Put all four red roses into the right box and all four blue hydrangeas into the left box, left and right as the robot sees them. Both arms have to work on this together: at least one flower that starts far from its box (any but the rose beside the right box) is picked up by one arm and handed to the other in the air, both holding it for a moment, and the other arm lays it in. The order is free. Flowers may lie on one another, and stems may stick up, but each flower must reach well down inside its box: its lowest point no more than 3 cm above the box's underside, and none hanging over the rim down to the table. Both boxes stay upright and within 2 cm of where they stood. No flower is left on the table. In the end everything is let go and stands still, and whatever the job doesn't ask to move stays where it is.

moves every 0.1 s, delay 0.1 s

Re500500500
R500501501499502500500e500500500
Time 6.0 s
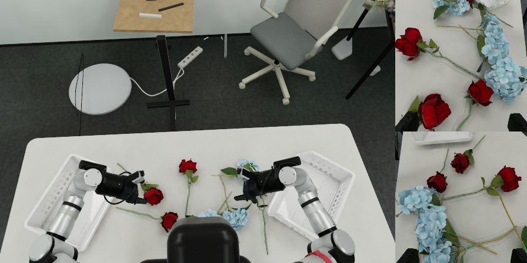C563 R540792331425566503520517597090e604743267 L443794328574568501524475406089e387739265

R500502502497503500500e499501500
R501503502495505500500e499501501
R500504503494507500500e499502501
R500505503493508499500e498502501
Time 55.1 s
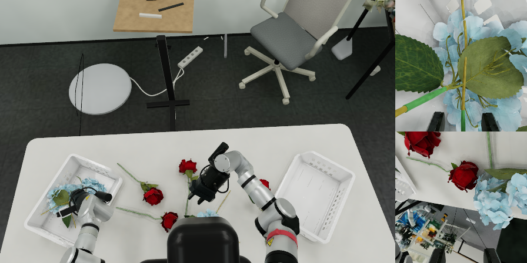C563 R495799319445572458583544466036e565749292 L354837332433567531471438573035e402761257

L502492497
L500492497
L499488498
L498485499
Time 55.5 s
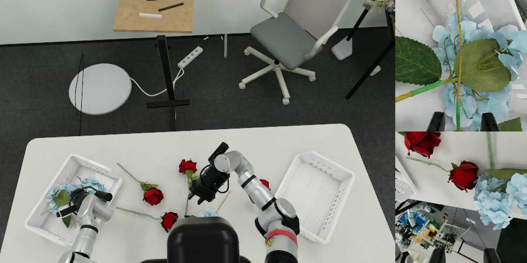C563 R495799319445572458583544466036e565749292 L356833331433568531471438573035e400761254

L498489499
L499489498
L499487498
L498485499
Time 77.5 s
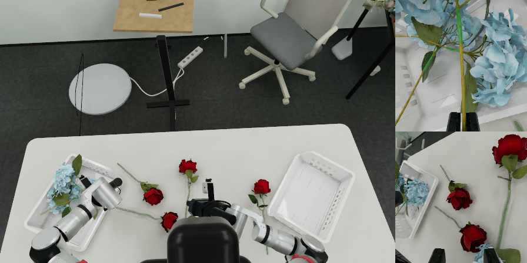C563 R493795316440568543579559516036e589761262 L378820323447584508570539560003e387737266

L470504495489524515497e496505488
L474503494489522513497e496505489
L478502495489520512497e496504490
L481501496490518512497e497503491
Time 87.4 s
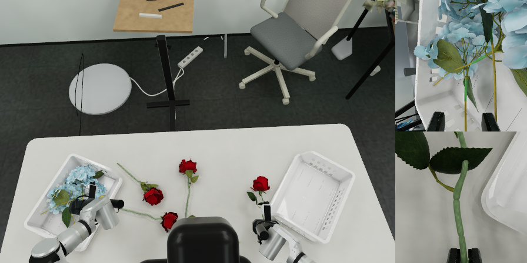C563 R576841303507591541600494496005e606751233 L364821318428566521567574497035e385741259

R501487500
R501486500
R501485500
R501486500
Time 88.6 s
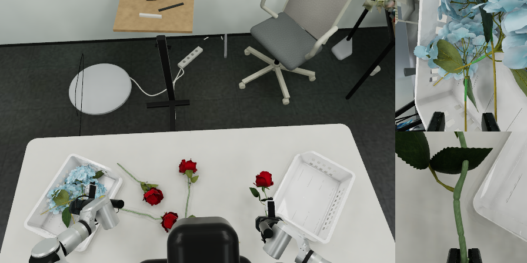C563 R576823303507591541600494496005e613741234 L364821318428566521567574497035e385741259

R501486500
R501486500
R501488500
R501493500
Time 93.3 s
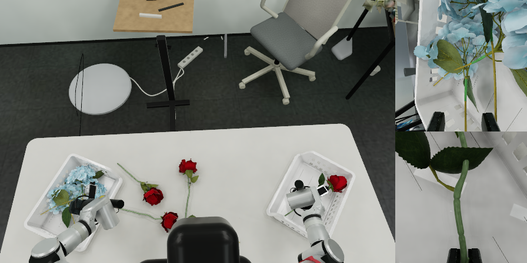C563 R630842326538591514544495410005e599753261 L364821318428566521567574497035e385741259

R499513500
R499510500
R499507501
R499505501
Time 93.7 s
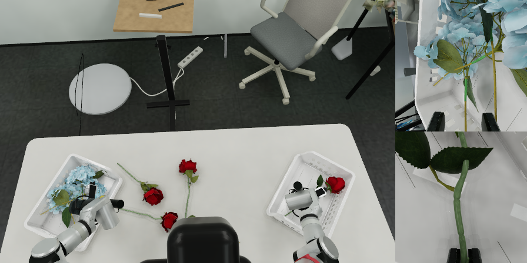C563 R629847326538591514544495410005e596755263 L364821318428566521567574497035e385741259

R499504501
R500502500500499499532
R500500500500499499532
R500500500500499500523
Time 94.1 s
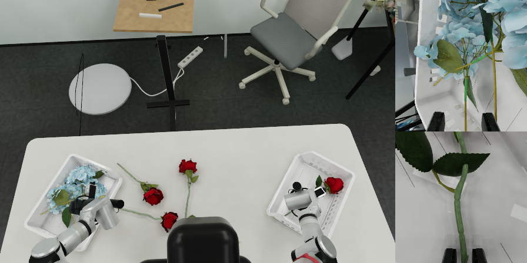C563 R629848326538591514544495411023e595756264 L364821318428566521567574497035e385741259

R500501499500499500505
R501500499
hold
hold
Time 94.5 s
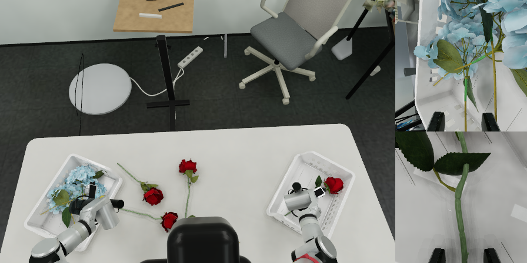C563 R629848326538591515545496411036e595756263 L364821318428566521567574497035e385741259

R499494499
R496489498
R498492499
R500491498
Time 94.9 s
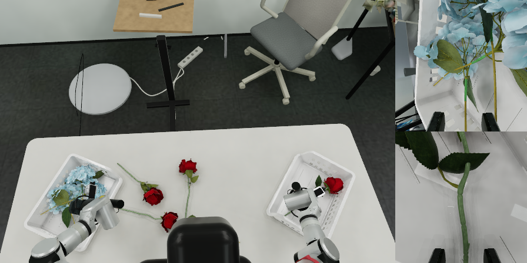C563 R628846326538591515545496411036e597755261 L364821318428566521567574497035e385741259

R499487498
R499485499
R500490499
R501489499
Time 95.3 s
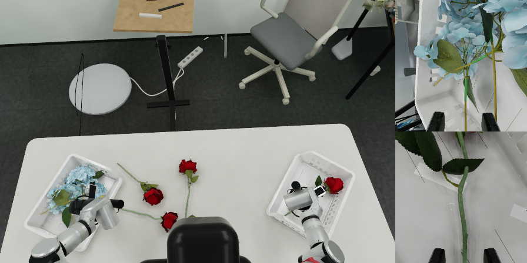C563 R627841326538591515545496411036e599753259 L364821318428566521567574497035e385741259

R501487499
R501485500
R501489499
R501488499
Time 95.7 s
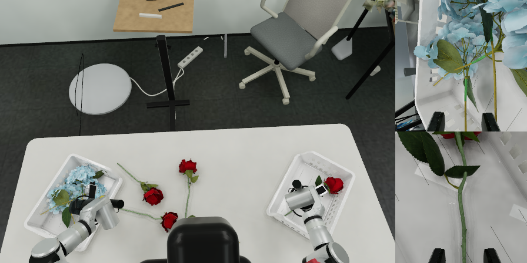C563 R627836326538591515545496411036e602751257 L364821318428566521567574497035e385741259

R501486499
R502485500
R502489500
R502489500
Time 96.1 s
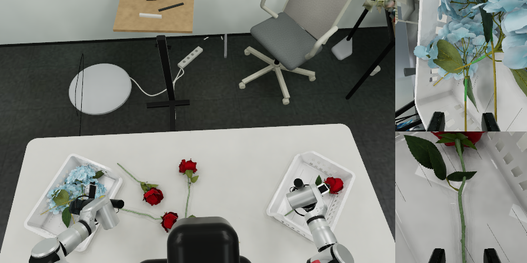C563 R627831326538591515545496411036e604749256 L364821318428566521567574497035e385741259

R501486500
R501490500
R501496500
hold
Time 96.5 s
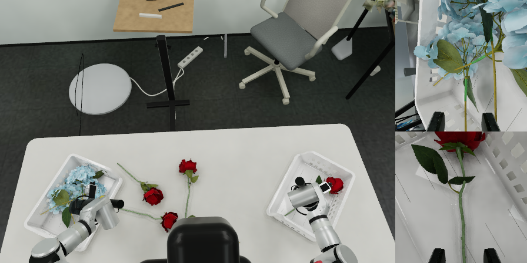C563 R627827326538591515545496411036e606747256 L364821318428566521567574497035e385742259

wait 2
L515505502498504498500e502503501
L556516504493514493500e509510506
L610527504487528487500e520518513
L654526497483540482500e530524519
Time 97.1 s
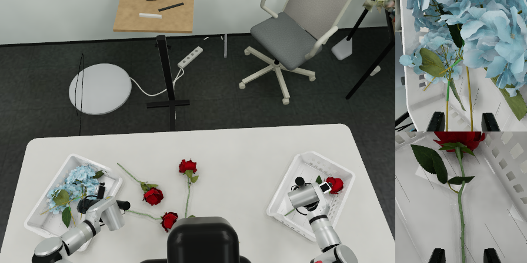C563 R627827326538591515545495411036e606747256 L379825319436572526570569482035e388744261

L601513496490526488500e521516513
L610502486490530488500e525515514
L648492466487547486500e536519519
L613492473492533488500e528514514
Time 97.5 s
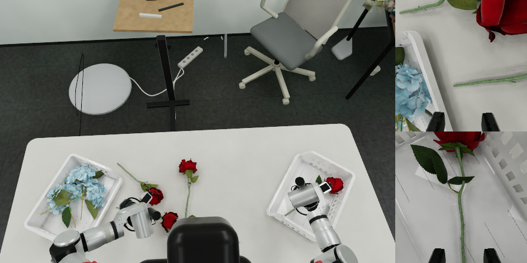C563 R627827326538591515545495411036e606747256 L441829314475590536554544428035e399751268

L593483465494532491500e527510513
L604473450494543490500e532510515
L604469443495542487500e534510514
L556478463498525493500e522505509
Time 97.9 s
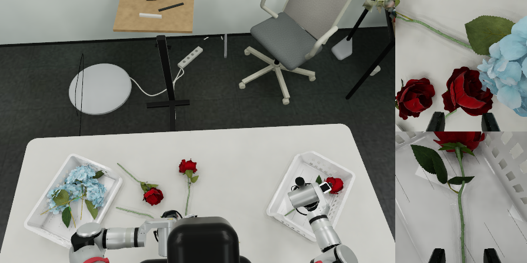C563 R627827326538591515545495411036e606747256 L480820298507594534516532407035e410756273

L522490485499510498500e510502504
L504498497
hold
hold
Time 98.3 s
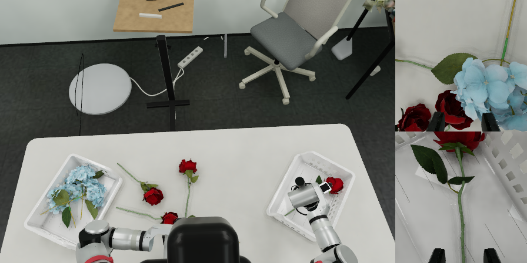C563 R627827326538591515545495411036e606747256 L485818294512594532508531405035e415758274

hold
L511506491500503499500e507508494
L535517468500510496500e522524480
L555523446499515494500e533535468
L548516450499513495500e530528471
L524506474499505497500e515512485
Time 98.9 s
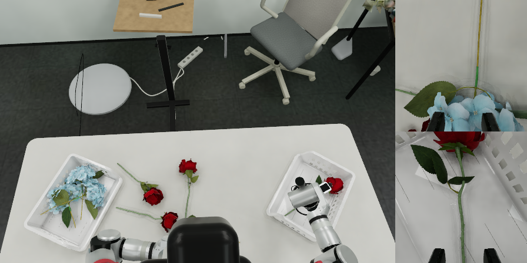C563 R627827326538591515545495411036e606747256 L500824282521593531496533406035e422766268

L506501493
hold
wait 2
L502506501
L504511503
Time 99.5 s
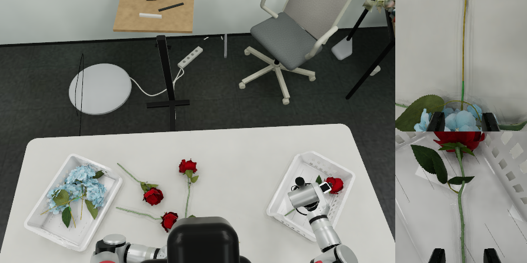C563 R627827326538591515545495411036e606747256 L504825278523592530494532406035e426768265

L504514504
L503509502
L502509502
L504512503
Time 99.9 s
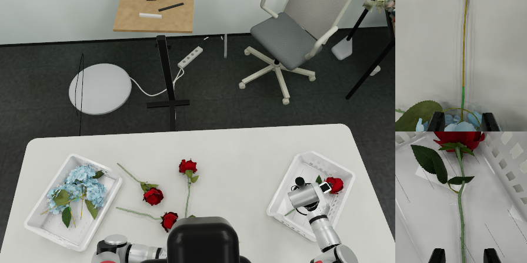C563 R627827326538591515545495411036e606747256 L505829280523593530494532405035e427769265

L504514504
L503510502
L503510502
L504512503
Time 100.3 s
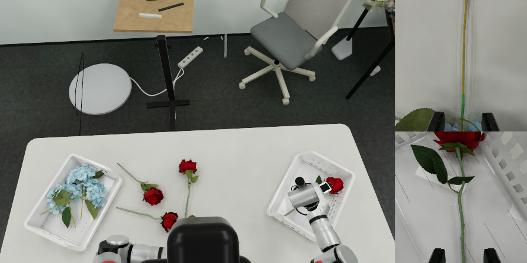C563 R627827326538591515545495411036e606747256 L506834281523593530494532405035e428769264

L504513504
L503509503
L503509503
L504512503
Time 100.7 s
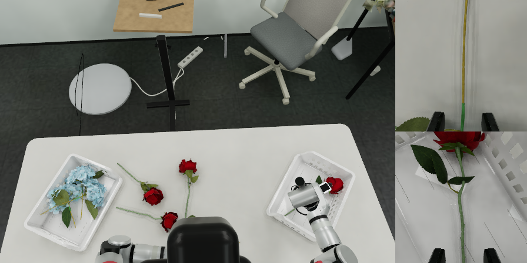C563 R627827326538591515545495411036e606747256 L507839283523593530494532405035e430770264

L504514504
L503510502
L503509502
L504512503
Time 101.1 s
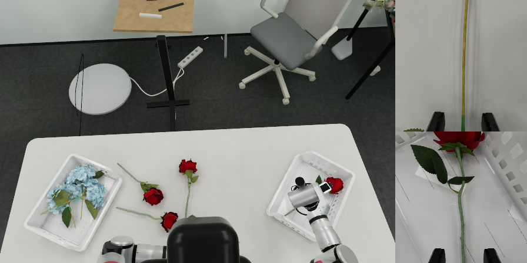C563 R627827326538591515545495411036e606747256 L509844284523593530494532405035e432770264

L504513504
L503509503
L502506502
L502505501
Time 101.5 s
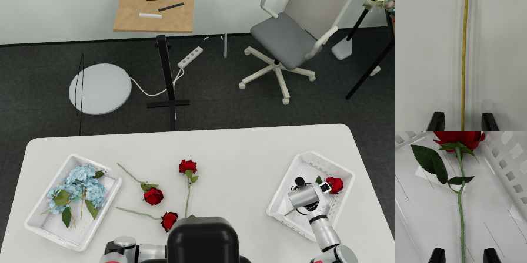C563 R627827326538591515545495411036e606747256 L510847285523593530494532405035e434771263

L502504501
L502503501
L501501501500501500464
L500500500500501500464
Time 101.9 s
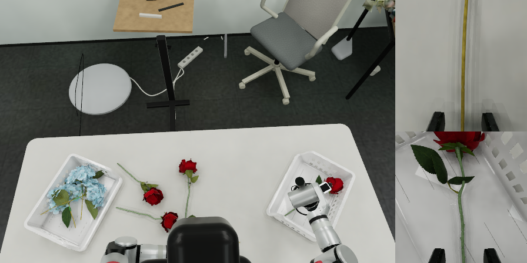C563 R627827326538591515545495411036e606747256 L510849286523593530494532405021e435771263

L500500500500501500479
hold
hold
hold
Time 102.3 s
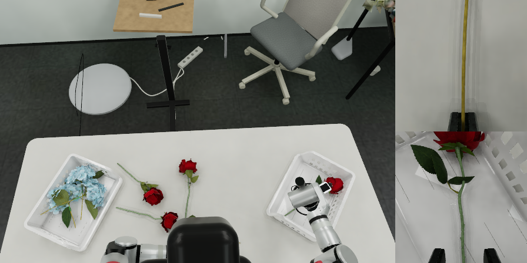C563 R627827326538591515545495411036e606747256 L510849286523593530493532405001e434771263

hold
L496496502
L491493503
L492495503
L496492502
L498487501
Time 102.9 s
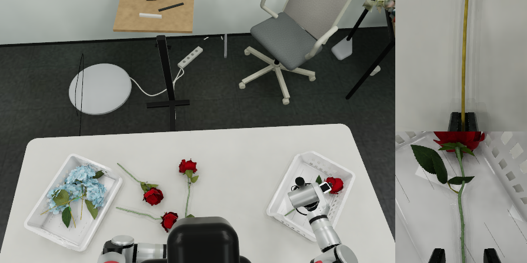C563 R627827326538591515545495411036e606747256 L508846286523593529493532405001e432770264

L499485502
L499491502
L499490501
L499487501e497495508
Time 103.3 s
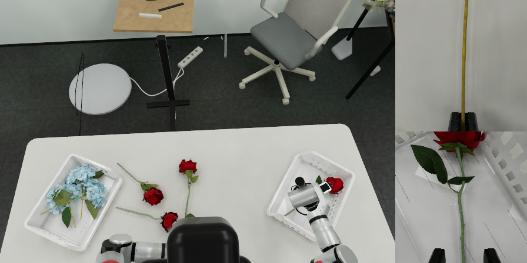C563 R627827326538591515545495411036e606747256 L507842286524593529493532405001e430769266

L500485501e498495509
L500489501
L500489500
L499487501
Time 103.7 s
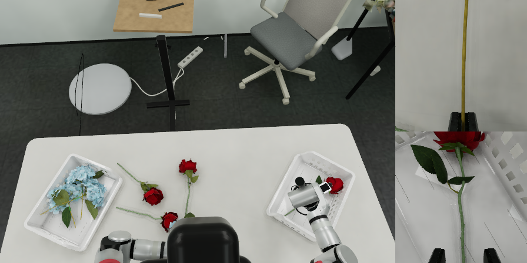C563 R627827326538591515545495411036e606747256 L507837286523593529493532405001e430768268

L500485502
L500489502
L500488501
L499487501
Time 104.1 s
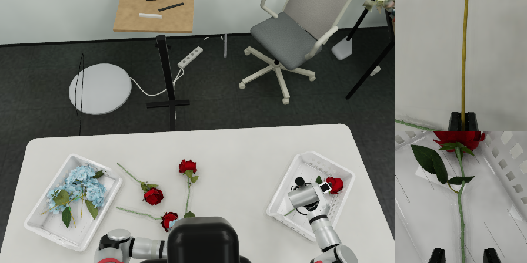C563 R627827326538591515545495411036e606747256 L507832286523593529493532405001e429767269

L500485501
L500489501
L500488501
L499486501
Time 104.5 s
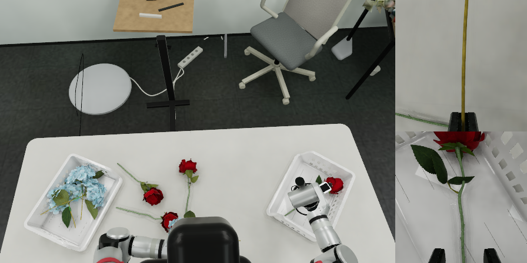C563 R627827326538591515545495411036e606747256 L507827286523593529493532405001e429766270

L500489502
L500495501
hold
hold
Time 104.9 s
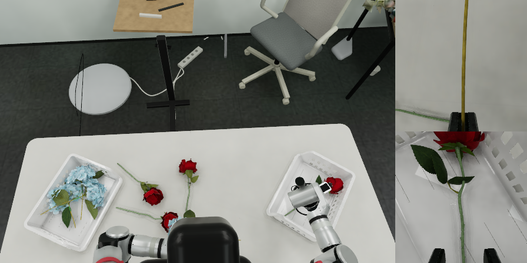C563 R627827326538591515545495411036e606747256 L507824286524593529493532405001e429765271

hold
L497500504500498500500e498500500
L491501511499494500500e493500499
L482504521497489500500e487499497
L471506531495485500500e480498495
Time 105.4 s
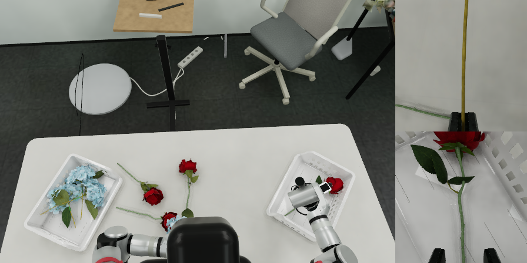C563 R627827326538591515545495411036e606747256 L505824289522593530498531405001e427765271

L459506540495480500500e474497493
L447505546496477500500e470496491
L437504549496474499500e466493489
L426502550496472499500e464491488
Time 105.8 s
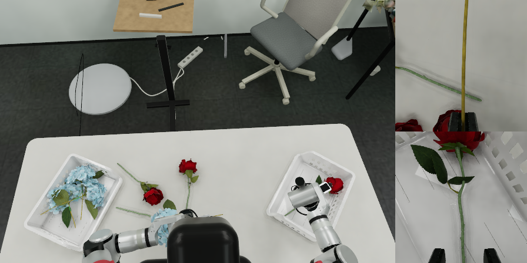C563 R627827326538591515545495411036e606747256 L487826305515595529526524407001e417764268

L417497550498471499500e463488486
L410491548500471499500e462485485
L405485544502472499500e463483484
L404479539503473499500e465481483
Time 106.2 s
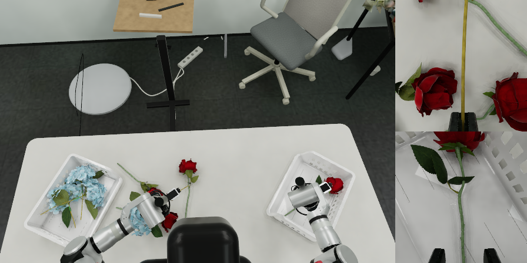C563 R627827326538591515545495411036e606747256 L447822326504595532565522428000e401757261

L406474533504475499500e467479484
L412469528506478499500e471478484
L421466522507481499500e475479485
L432467517507484499500e479481487
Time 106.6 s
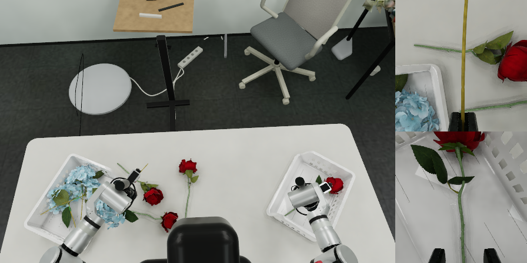C563 R627827326538591515545495411036e606747256 L416811336495593537584524451000e390750256

L445471513506487500500e484483490
L460477508505491500500e489487493
L477486504503495500500e493493495
L490495501e498497498
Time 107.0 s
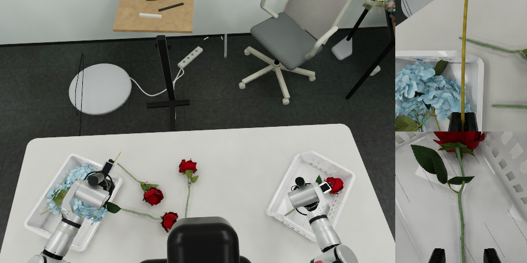C563 R627827326538591515545495411036e606747256 L396800340489589544590527467000e384744252

L497500500
hold
hold
hold
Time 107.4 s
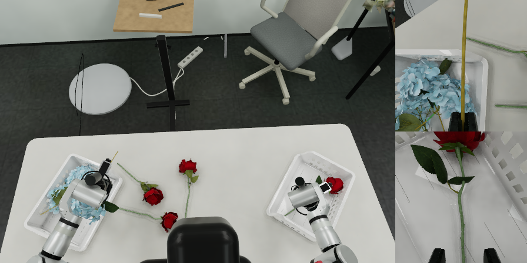C563 R627827326538591515545495411036e606747256 L394800341489589544591527468000e383744251

hold
L490502502501497500500e499500497
L463505506505491499500e497500491
L429507506509485500500e494499483
L402507499511480502500e492497478
L393505489512479504500e492496477
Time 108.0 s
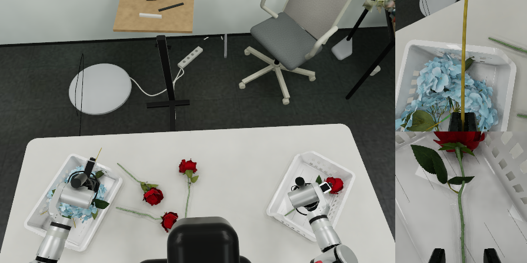C563 R627827326538591515545495411036e606747256 L374801343482584551594529485000e382743247

L404501481510483506500e493496480
L436500482506489505500e496497486
L473500491502495502500e498499494
L495500498
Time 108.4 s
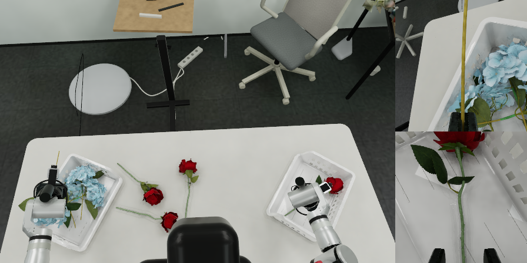C563 R627827326538591515545495411036e606747256 L343801336466576555593536508000e380742241

hold
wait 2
L500506500
L500512500
L501516500
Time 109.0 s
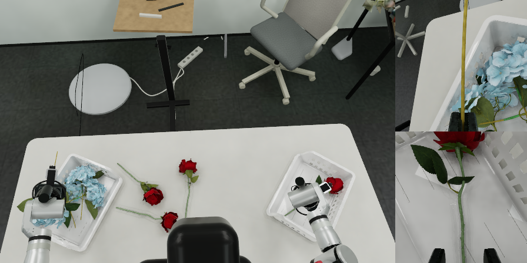C563 R627827326538591515545495411036e606747256 L342803336465576555593536509000e381742241

L501513500
L501513500
L501515500
L501516500
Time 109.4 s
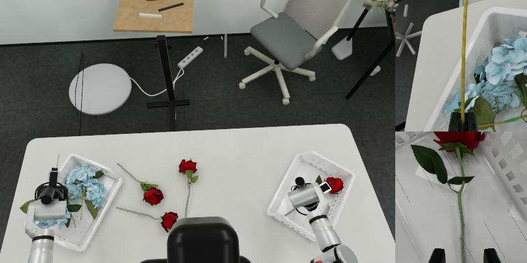C563 R627827326538591515545495411036e606747256 L341808336465576555593536509000e382745242

L501513500
L501513501
L501514501
L502516500
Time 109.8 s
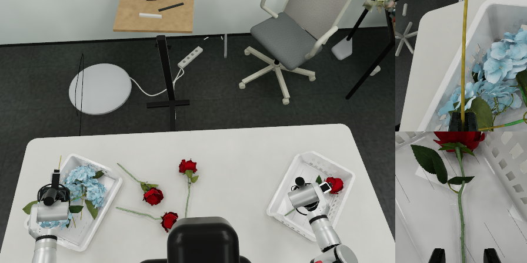C563 R627827326538591515545495411036e606747256 L341814336465576555593536509000e384747243

L501513500
L501513500
L501514501
L502516500
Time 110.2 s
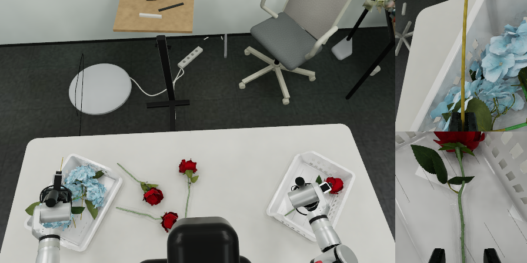C563 R627827326538591515545495411036e606747256 L341819336465576555593536509000e386749245

L502513500
L501513500
L501515501
L502516500
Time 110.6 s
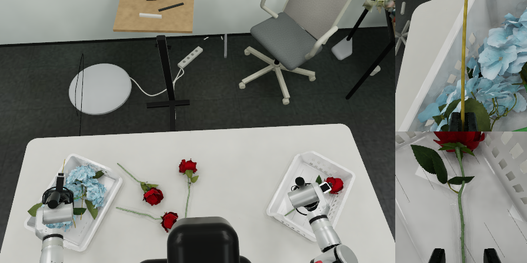C563 R627827326538591515545495411036e606747256 L341824336465576555593536509000e388751247

L502513500
L502513500
L502515501
L502516501
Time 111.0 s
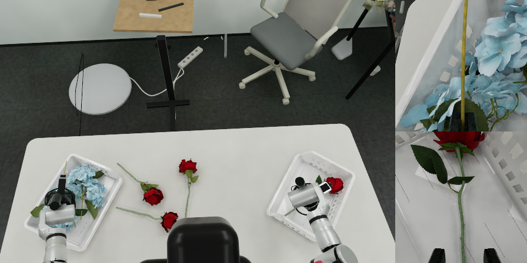C563 R627827326538591515545495411036e606747256 L341829335465576555593536509000e390753250

L502512501
L502509501
L502507501
L502506500
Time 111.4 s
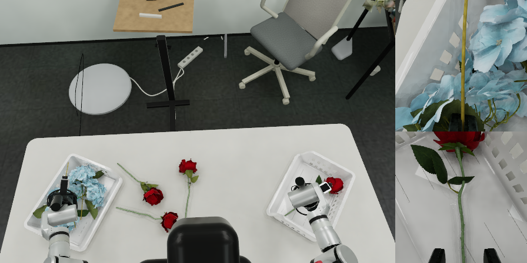C563 R627827326538591515545495411036e606747256 L341834336465576555593536509000e392754253

L501504500
L501503500501500500536
L502502500500500500536
L502502500500500500525
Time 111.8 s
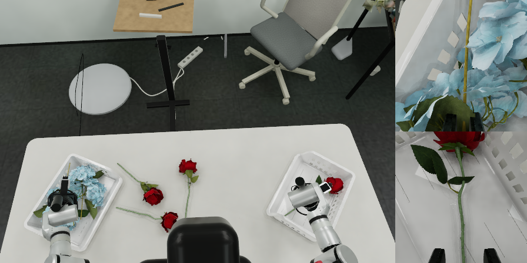C563 R627827326538591515545495411036e606747256 L341835336465576555593536509020e393754254

L501501500500500500506
hold
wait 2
L503496496
L505491493
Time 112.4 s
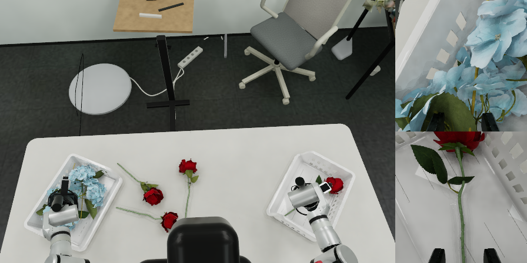C563 R627827326538591515545495411036e606747256 L342834336465576555593536509035e392754252

L502493492
L500492493
L501489494
L501487494
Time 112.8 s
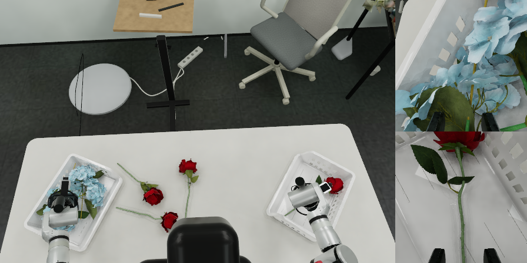C563 R627827326538591515545495411036e606747256 L344830334465576555593536509035e390754247

L501490495
L500490496
L499487498
L498490499
